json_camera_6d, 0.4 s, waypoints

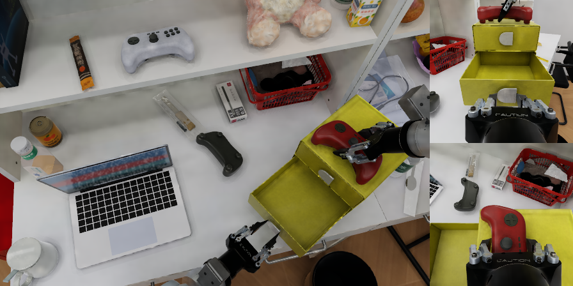R 296 4 773, -33 6 94, 75 -58 30, 64. L 132 203 803, 70 -35 62, 65 68 -35, 37. Camera 922, 0 -46 -89
{"right": {"position": [0.296, 0.004, 0.773], "rotation": [-0.567, -0.810, -0.146, 0.754, -0.582, 0.303], "gripper": 0.064}, "left": {"position": [0.132, 0.203, 0.803], "rotation": [0.298, -0.646, -0.703, 0.651, 0.676, -0.346], "gripper": 0.037}}

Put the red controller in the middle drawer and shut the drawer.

{"right": {"position": [0.289, 0.007, 0.763], "rotation": [-0.567, -0.812, -0.140, 0.756, -0.580, 0.304], "gripper": 0.024}, "left": {"position": [0.132, 0.203, 0.803], "rotation": [0.297, -0.647, -0.702, 0.651, 0.676, -0.347], "gripper": 0.000}}
